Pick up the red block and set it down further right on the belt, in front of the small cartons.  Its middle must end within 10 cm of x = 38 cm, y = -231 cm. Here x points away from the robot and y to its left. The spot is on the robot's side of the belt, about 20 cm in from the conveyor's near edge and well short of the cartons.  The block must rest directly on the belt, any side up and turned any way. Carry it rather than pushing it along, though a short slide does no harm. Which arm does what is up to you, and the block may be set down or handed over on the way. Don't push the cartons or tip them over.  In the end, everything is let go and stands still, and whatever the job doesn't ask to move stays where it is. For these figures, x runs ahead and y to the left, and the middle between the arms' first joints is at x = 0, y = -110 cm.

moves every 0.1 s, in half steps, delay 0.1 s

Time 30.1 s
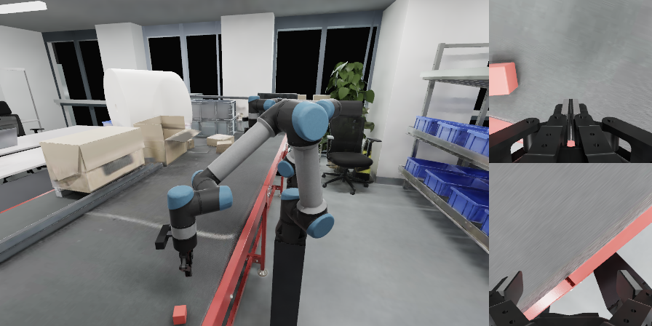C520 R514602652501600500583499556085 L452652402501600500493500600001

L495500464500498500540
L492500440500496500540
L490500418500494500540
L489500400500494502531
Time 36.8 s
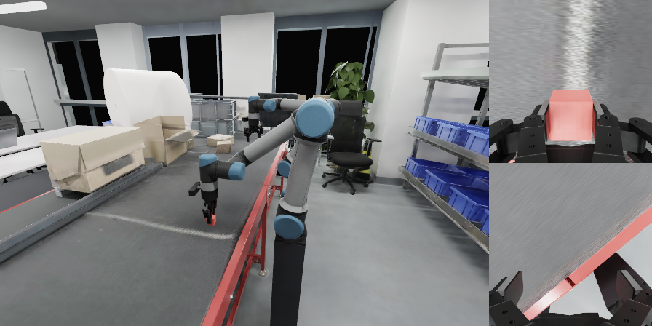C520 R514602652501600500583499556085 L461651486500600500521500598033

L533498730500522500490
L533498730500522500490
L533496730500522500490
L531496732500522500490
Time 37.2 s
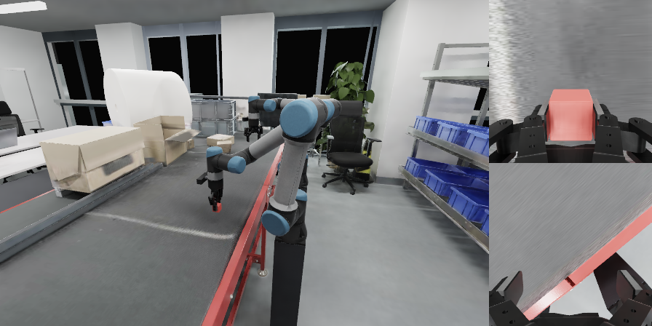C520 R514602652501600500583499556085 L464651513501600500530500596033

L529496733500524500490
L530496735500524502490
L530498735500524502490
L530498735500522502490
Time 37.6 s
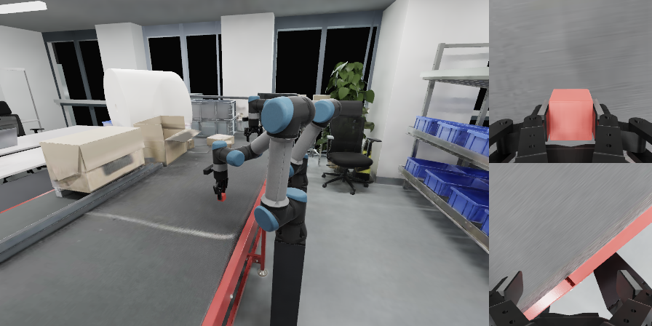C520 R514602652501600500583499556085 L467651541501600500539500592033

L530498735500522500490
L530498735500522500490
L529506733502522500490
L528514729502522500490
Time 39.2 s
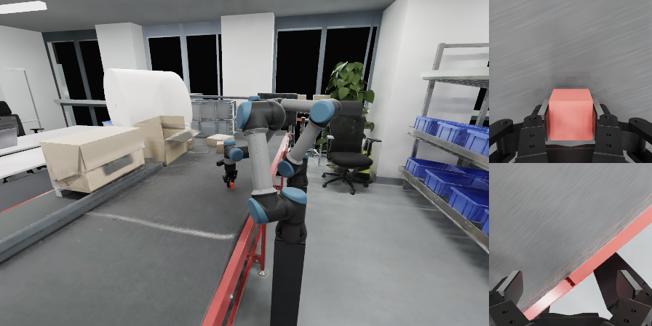C520 R514602652501600500583499556085 L474667603501600500556499583033

L504506501
L504504501
L502504502
L502502502
L502502500
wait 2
L502504500
L502506500
L502508502
L502510502
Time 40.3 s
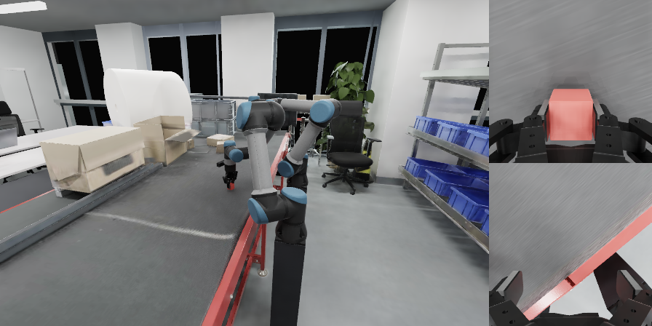C520 R514602652501600500583499556085 L474668603501600500557499582033

L502508502
L502506500
L502504500500500500540
L502502500500500500540
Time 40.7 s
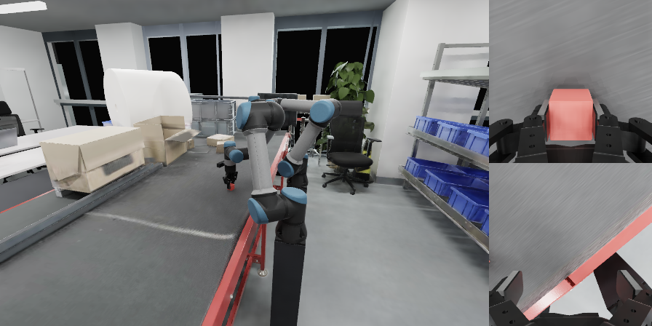C520 R514602652501600500583499556085 L474669603501600500557499582033

L502500500500500500540
L502498500500500500540
L500488500500500500540
L500478500500500500537
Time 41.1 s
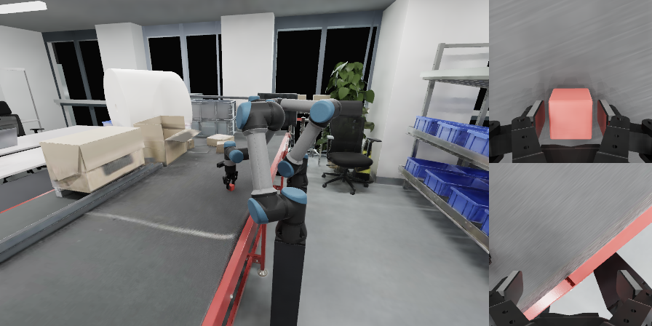C520 R514602652501600500583499556085 L475669603501600500557499582063

L502448498500500500522
L500418498500500502512
R497504496 L499392476502500502512
R497508493502498502500 L497376454502500502507
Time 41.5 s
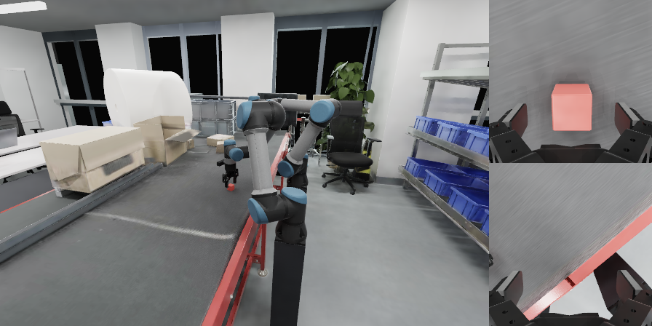C520 R514602652501600500583499556085 L475663602501600500557500582085

R483526475505494505500 L496372407
R473546456510490508500 L494372365
R452578424515484515500 L492380322
R437606396520480520500 L492386292
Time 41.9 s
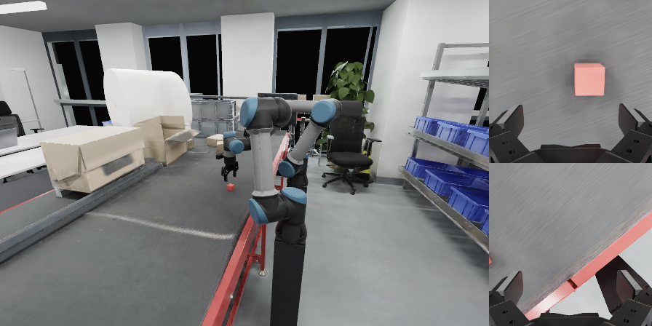C520 R511606649499600503581500558085 L474648591500600500557499582085

R422630373525476526500 L490398274
R415646356528472529500 L490408261
R410656344531470533500 L491422257
R409660338531468533500 L493434255
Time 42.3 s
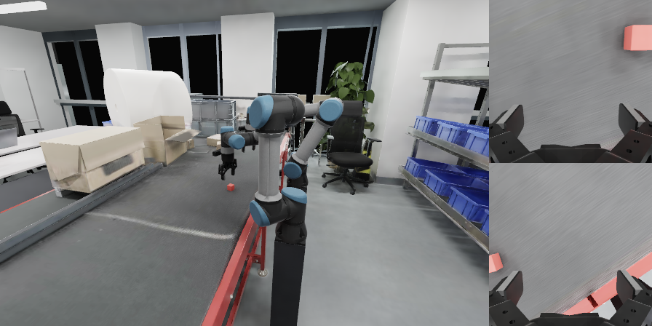C520 R501621634487598513575501566085 L473636564500600501557499582085

R409660336531468533500 L494446263
R411660336529468533500 L496458272
R419648349528472531500 L496468301
R426636362526474528500 L497476327
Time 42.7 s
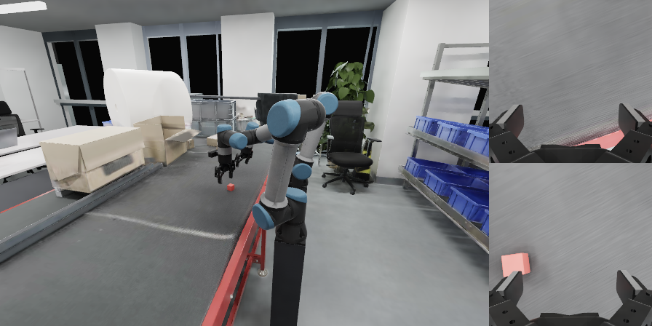C520 R490640615472593523565501576085 L472630536500600501557499582085

R441612387521480522500 L499484368
R454590409516482519500 L499490402
R469564437511488512500 L500494437
R482542459508492509500 L501496461
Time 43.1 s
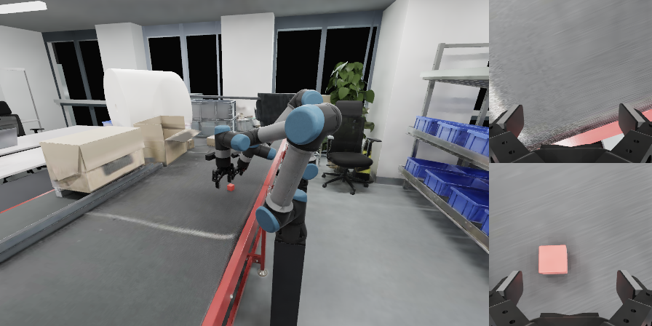C520 R482653602461588527558501581085 L471629521500600501557499582085

R491526475505496505500 L502496479
R495514487 L502498487
R497506493 L501498494
R497502496
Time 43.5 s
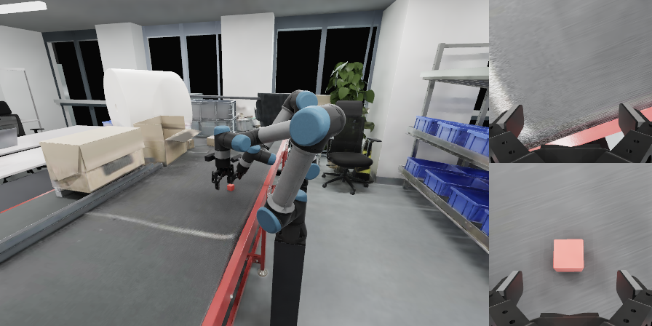C520 R481656599459587528557500582085 L471628519500600501557499582085

hold
hold
hold
R496500499500500500483
R496500501500500500483
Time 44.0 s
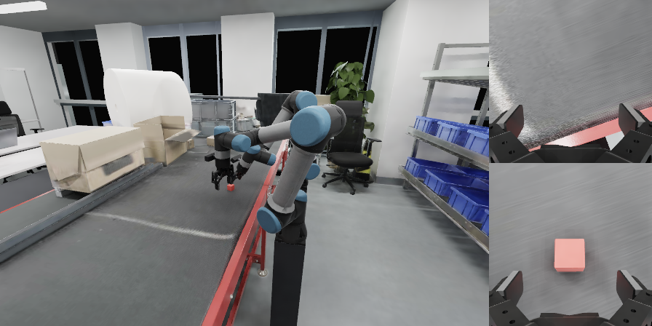C520 R481656599459586529557500582085 L471628518500600501557499582085

R491504506500500500483
R487508509
R480526514
R473540519
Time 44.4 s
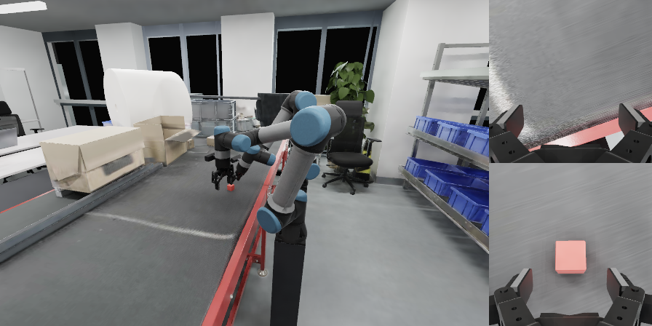C520 R480657599459586529557500582068 L471628518500600501557499582085

R470552522
R468560525
R472556522
R475550519
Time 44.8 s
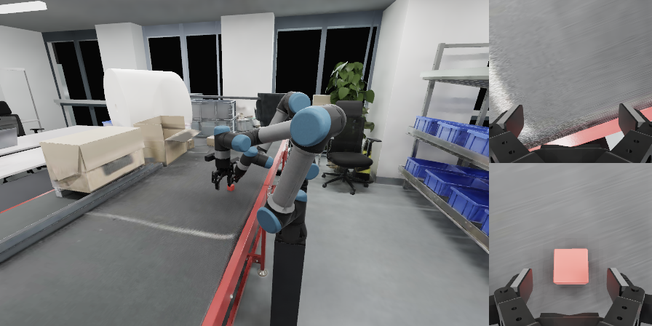C520 R476663602459586529557500582068 L472628518500600501557499582085

R482536514
R488526511
R493516505500502500460
R496508503500502500460
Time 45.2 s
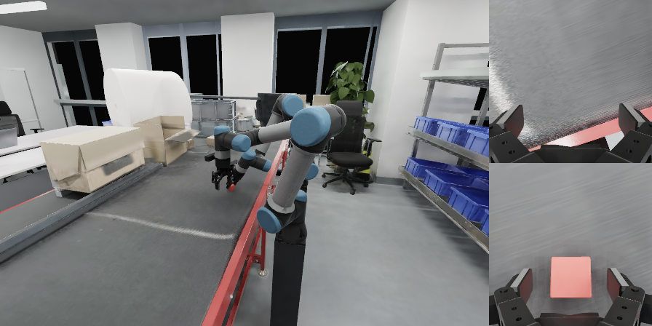C520 R474667603459586529557500582068 L472628518500600501557499582085

R498504502500502500460
hold
R498502502500500500460
R500502502500500500460
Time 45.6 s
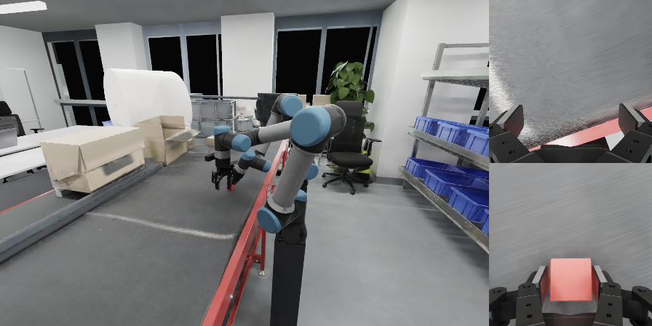C520 R474668603459586529557500582034 L472628518500600501557499582085

R500502502500500498466
R500502502500500498466
R500502502500500498466
hold
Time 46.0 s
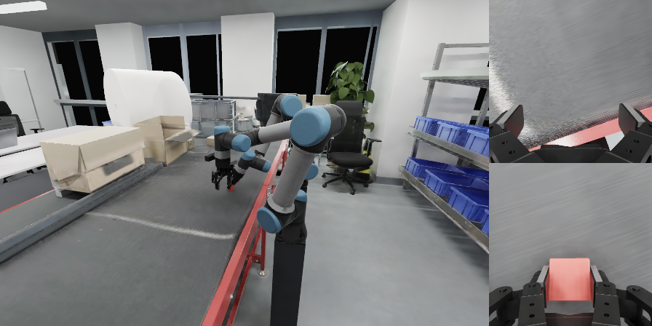C520 R474668603459586529557500582034 L472628518500600501557499582085

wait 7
R502494500
R502486500
R503454507
R505422513
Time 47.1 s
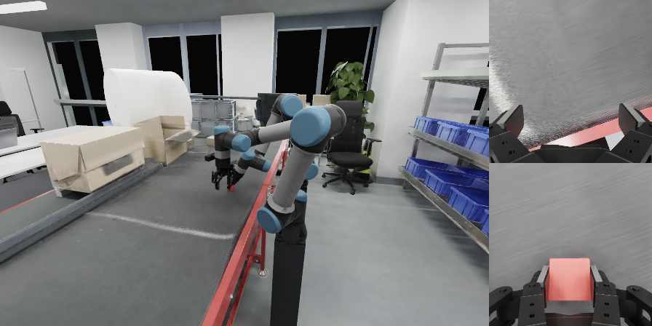C520 R474667603459587529557500582034 L472628518500600501557499582085

R515388548
R526364581498502500490
R542360632498506500490
R556364674500510500490
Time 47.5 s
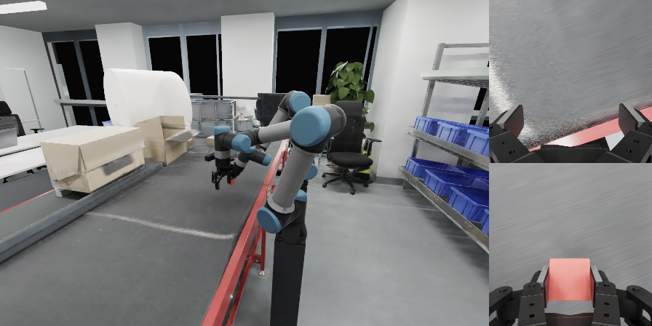C520 R476654610459587529558500582034 L472628518500600501557499582085

R569390707500516500490
R577412727500518500490
R581442739500520500490
R584464742500522500490
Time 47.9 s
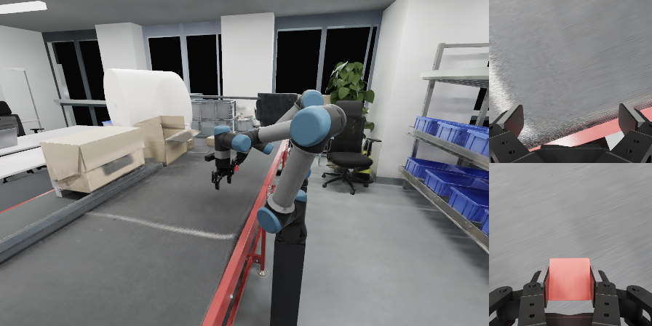C520 R483640635461587531563500578034 L472628518500600501557499582085

R584482744500522500490
R585492746500522500490
R585498746500522500490
R585500746500522500490
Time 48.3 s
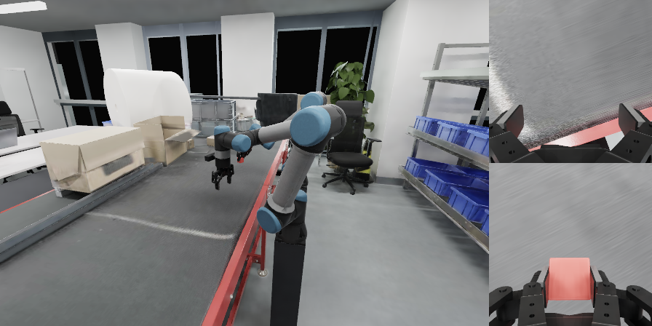C520 R492638665464587535570500571034 L472628518500600501557499582085

R585500746500522500490
R585500748500522500490
R583500749500522500490
R584500751500522500490
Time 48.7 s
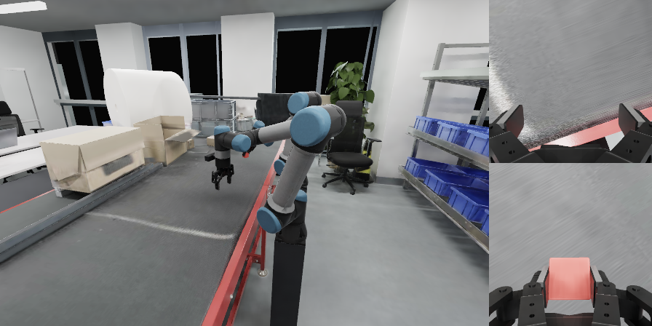C520 R502638695468587538576500565034 L472628518500600501557499582085

R582500751500524500490
R582500751500524500490
R582500751500524502490
R582500751500522502490
